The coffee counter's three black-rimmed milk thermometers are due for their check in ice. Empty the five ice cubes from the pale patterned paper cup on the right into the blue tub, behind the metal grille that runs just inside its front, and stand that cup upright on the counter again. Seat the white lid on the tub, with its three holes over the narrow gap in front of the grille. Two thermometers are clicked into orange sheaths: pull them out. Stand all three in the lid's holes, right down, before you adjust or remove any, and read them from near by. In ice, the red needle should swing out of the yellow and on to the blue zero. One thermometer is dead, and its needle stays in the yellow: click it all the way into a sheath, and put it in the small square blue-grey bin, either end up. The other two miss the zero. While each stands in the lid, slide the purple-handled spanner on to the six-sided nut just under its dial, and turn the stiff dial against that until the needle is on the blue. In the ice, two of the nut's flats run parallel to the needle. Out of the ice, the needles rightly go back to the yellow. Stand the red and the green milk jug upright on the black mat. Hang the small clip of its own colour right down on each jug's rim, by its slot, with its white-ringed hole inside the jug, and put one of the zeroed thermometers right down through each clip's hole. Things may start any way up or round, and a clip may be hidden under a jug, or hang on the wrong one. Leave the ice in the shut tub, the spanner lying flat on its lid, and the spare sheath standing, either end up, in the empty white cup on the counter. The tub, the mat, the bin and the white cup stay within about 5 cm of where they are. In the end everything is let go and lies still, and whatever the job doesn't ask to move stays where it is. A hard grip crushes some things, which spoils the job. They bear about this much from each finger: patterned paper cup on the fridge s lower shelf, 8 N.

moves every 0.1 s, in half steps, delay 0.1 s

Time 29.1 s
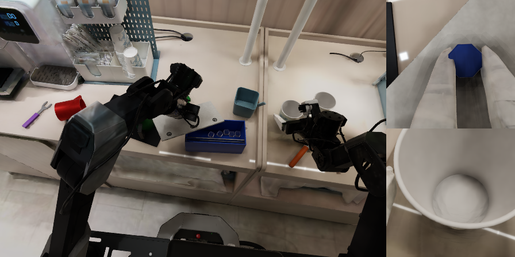C563 R588676355484551585598501518093 L498653340520590540592496462020

L566510495505534493490
L550504497505522493490
L549506493504524496490
L562506493506534495490
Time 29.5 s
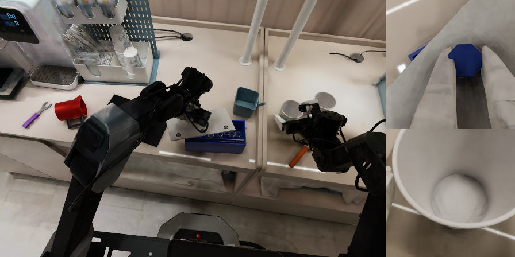C563 R588676355484551585598501518093 L508655338530588536583494445020

R504480479 L574510492509536493490
R506464461 L569512489507534493490
R507464467 L547508491504524496490
R504466477 L522500500504510496490
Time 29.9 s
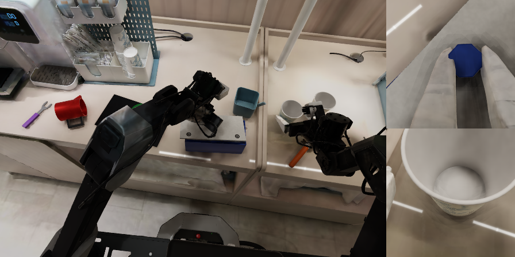C563 R589670350484550585598500518093 L520659337540586530568494427020

R502472484 L508490501
R500472486 L504488502
R501472492 L504486502
R501480492 L504484502
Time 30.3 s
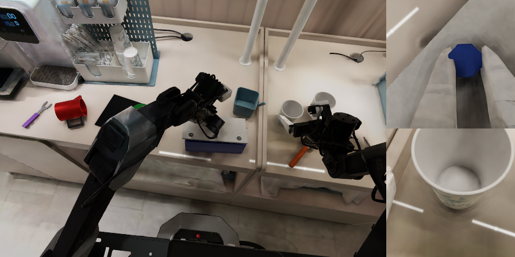C563 R589665347484550585598500518093 L520660337541586530568493427020

R501484494 L504484502
R501484494 L504486502
R501484494 L502492500
R501484494
